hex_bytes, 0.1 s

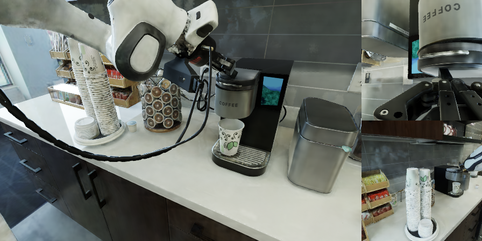R 143 140 536, 74 55 39, -46 -1 89, 0. Camera 478, -1 47 88, 100 3 0

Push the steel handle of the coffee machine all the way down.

7FE7FE7F9800800800FFF
